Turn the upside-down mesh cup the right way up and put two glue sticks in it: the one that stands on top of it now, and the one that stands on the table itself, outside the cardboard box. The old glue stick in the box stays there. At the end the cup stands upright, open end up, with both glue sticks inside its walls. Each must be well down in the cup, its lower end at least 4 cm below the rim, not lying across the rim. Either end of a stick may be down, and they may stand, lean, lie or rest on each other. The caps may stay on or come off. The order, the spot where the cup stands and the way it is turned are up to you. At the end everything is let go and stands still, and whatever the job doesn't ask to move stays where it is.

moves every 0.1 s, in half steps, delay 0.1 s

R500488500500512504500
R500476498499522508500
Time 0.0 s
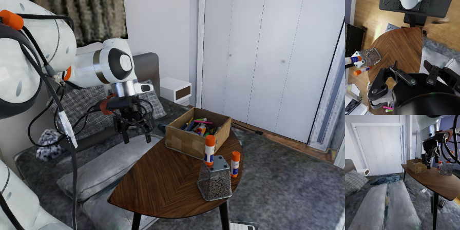C527 R468612409515596475409523533088e435518311

R504462498499536514500
R506450497498546520500
R514444497498550524500
R518444498498552524500
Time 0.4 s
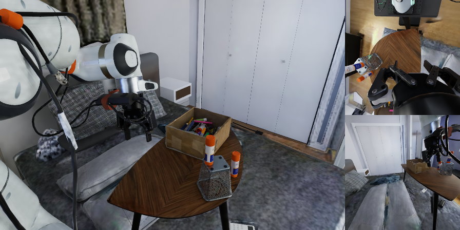C527 R470607408504596474415517550088e436518312

R524448496496552524500
R531452495496552524500
R539456492495554526500
R547458491495554526500
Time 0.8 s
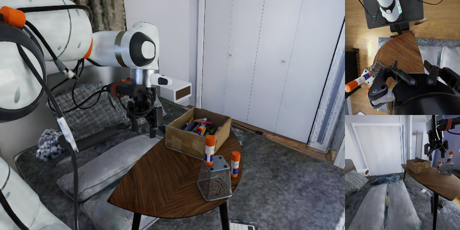C527 R475600406488596475429509570088e438518313

R560460486495554526500
R570462485495552526500
R576466481495550526500
R580470482496546524500
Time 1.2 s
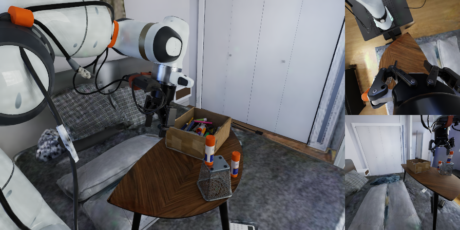C527 R486596402472594480448502586088e442518315

R565474488496538520500
R565476488496536520500
R567474488496538520500
R561476490496534520500
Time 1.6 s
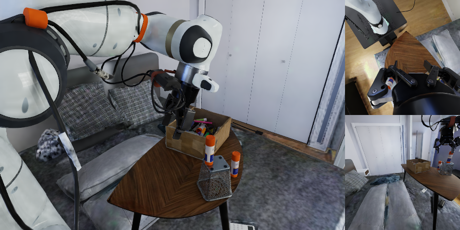C527 R497594398462591487465499594088e447519317

R569474489496536520500
R576474487496538522500
R565476490496534520500
R571476489498536520500
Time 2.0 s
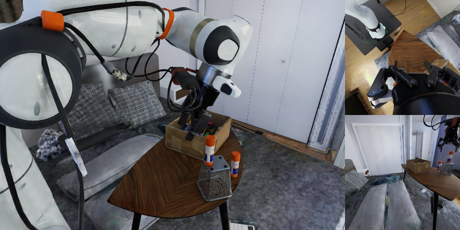C527 R509592394453588494482498598088e452520320

R573478489498538522500
R561480492496532518500
R557484493496532520500
R551488497496532518500
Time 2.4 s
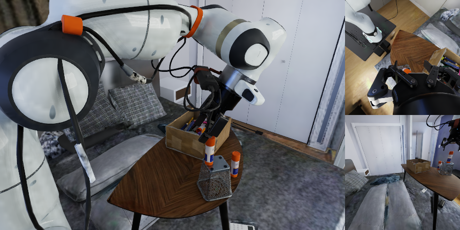C527 R519591391447585502499497600088e458521322

R544488498498530518500
R534488499498524516500
R528490501498522516500
R522492502499522514500
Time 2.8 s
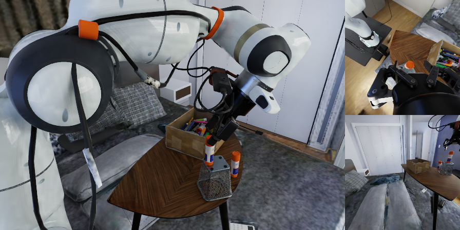C527 R524592389443582509512497599088e462522323

R520494504497522514500
R518496502499520514500
R516494504499516512500
R512498503499516512500
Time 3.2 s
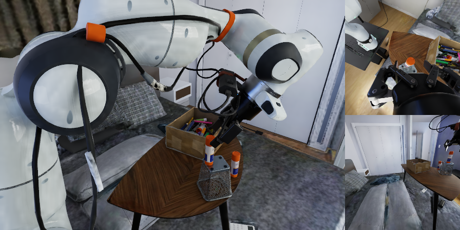C527 R527593389441580514521498598088e464523324

R510500505499518512500
R507498507499516510500
R503496506499512508500
R501494506499508506500
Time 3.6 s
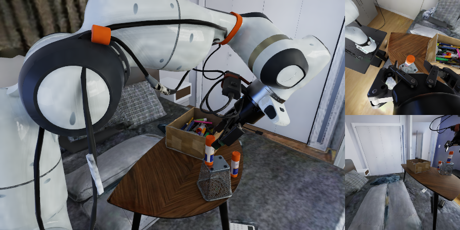C527 R528594389440578517526499597088e465523324

R499494506499506506500
R499494506500506504500
R499494506502504504500
R502494504
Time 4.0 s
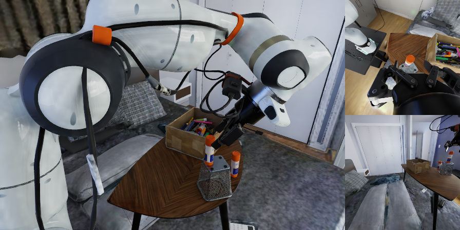C527 R528594389439578518528500596088e466523324

R502496502
hold
hold
R500496500
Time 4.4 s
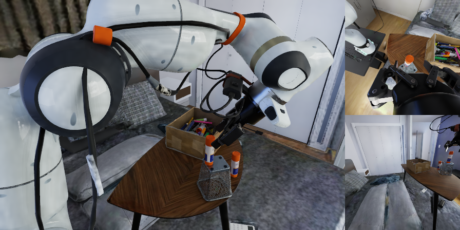C527 R528594390439577519529499596088e466523324

R500496500
R500496500
hold
hold
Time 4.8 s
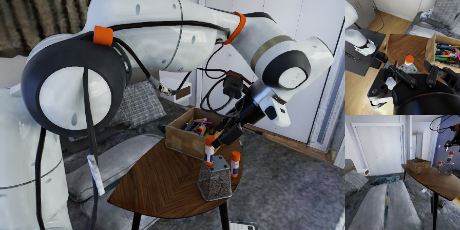C527 R528593390439577519528499596088e466523324

hold
hold
hold
R484518502498500500460
R467534505498500500460
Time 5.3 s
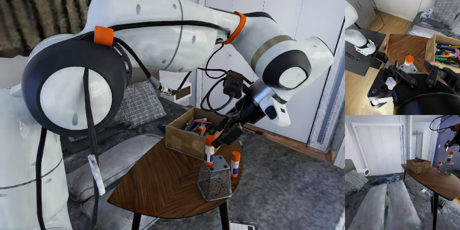C527 R528593390438577519528500596084e466523324

R467534505500500500460
R473528505500502498460
R483516504500502496460
R488508503503502494460
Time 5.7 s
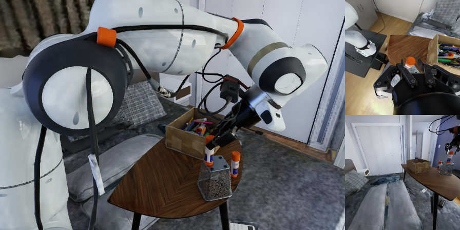C527 R525597390436575517528502596043e466523324

R490506503503502494460
R490504503503502494468
R484492500502510496473
R480478500500518496473
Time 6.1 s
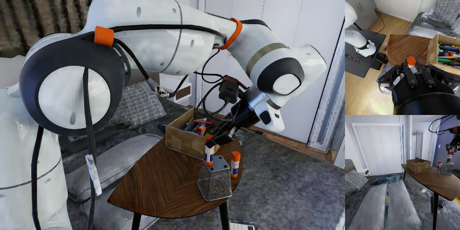C527 R525597390438576518529501596027e464523323

R468478497500530498473
R459480492500540498490
R447494487502546500490
R439506482502550500490
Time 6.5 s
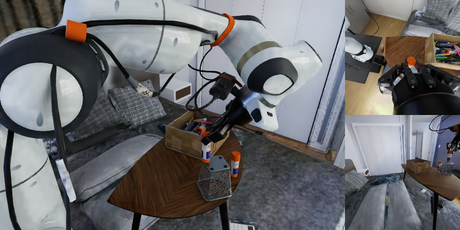C527 R521594391443577528545501589027e456520318

R434518479502554500490
R432524477502554500490
R430532477502554500490
R430536477502554498490
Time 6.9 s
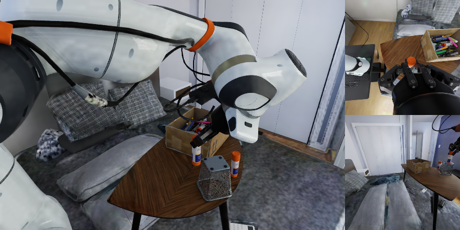C527 R513597390452577542567501574027e442519308

R434546479502554498490
R436552480502556498490
R442566480500554498490
R448574481500552498490
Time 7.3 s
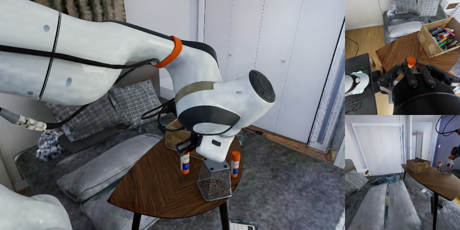C527 R505605388465576554585501553027e427520299

R463558484500538498490
R473554485500530498490
R485546490502524498490
R492542495502522498490
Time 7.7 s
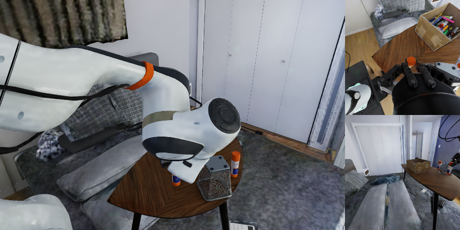C527 R499615386476577559593501537027e417523294

R494538495500518498490
R496530498500514498490
R498516500500508498490
R500512502500506498490
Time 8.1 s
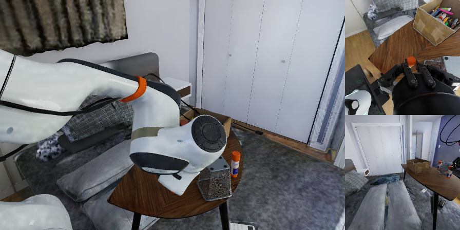C527 R498621385481577561596501529027e415524293

R502510504
R502512504502504500490
R502512504502504500490
R501514506
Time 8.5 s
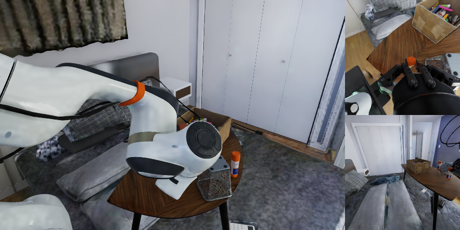C527 R498624385483577562597501526027e414524293

R501512506500502498490
R501508508e501496514
R501504508e501496514
R499504506
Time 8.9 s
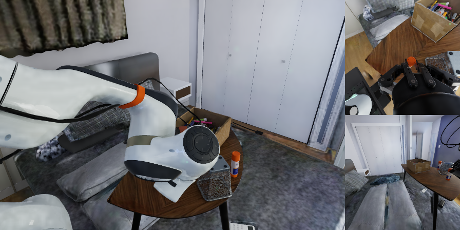C527 R498625386484577562597501524027e414524293

R502504504
R502504502
R502504502
R502504502
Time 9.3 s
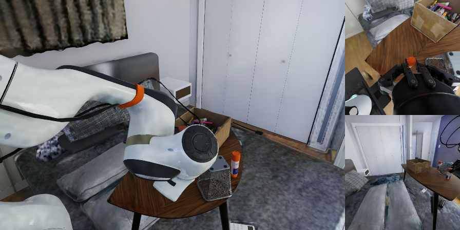C527 R498625386485577562597501523027e414524294

R502504502
hold
hold
hold
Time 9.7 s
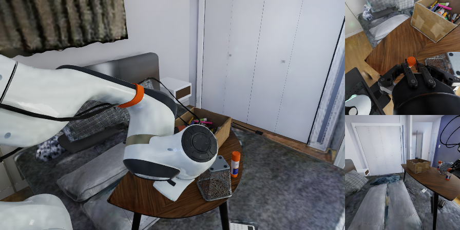C527 R498625386485577562597500524027e413524294

R502504500500498500540
R502504500500498500540
R502502500500498502540
R502500500500498502540
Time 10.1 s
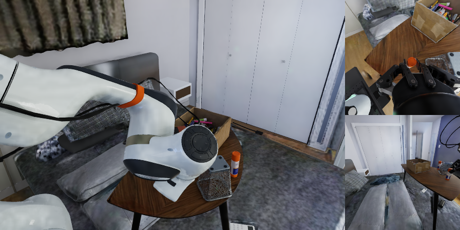C527 R498626386484577562597500525046e414524295

R504480496510500503540
R505458492518500504532
R508430485531500509522
R508406477541500510512
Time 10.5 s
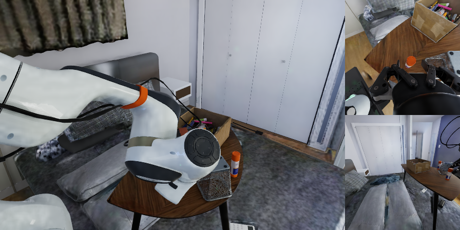C527 R499624385483574565597500525085e414524294

R522400476549500513500
R534406479551500511500
R555430489553498513500
R573452497551498513500e610464527
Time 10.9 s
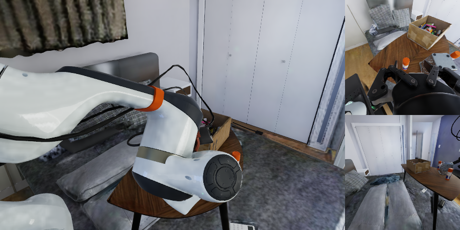C527 R504611381481555582597499524088e416524292

R562476502535496511500e605466532
R574494505533496513500
R582498508535494513500
R567496509531494513500
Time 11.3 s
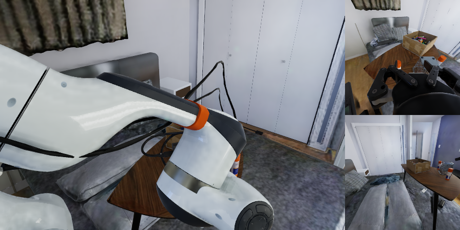C527 R514608381480536591597498523088e429521295

R572502507529494513500
R567502509529494511500
R563498510529494511500
R547500509521494508500
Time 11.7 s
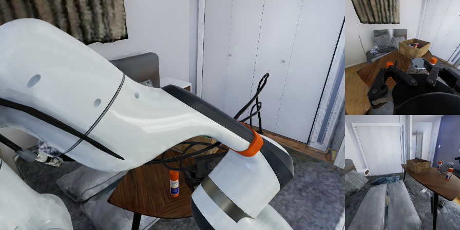C527 R524608381478520596597499522088e446519303

R541502508517494508500
R533498507515494508500
R527494507515494508500
R524494504515494508500
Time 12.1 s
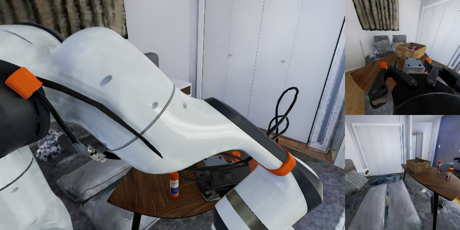C527 R530609381478512597597499522088e457520309

R520494504514494505500
R516494504512494505500
R516494502512494505500
R514494501513496507500
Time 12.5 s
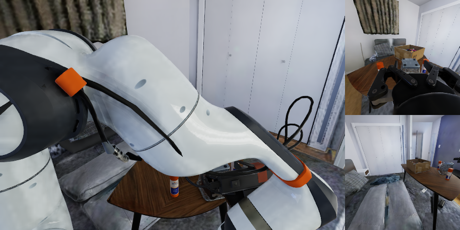C527 R533610382477506597597499523088e464521313

R512494501511496507500
R506494499508496505500
R500492498506494505500
R498488498504494504500
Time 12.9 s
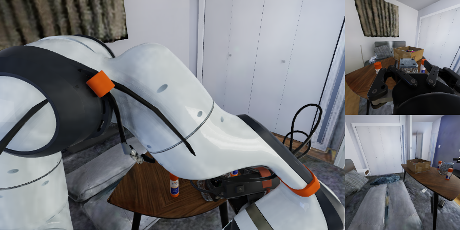C527 R535611382477502597597499523088e468523315

R496484498504496504500
R496484498
R496488498
R496492500
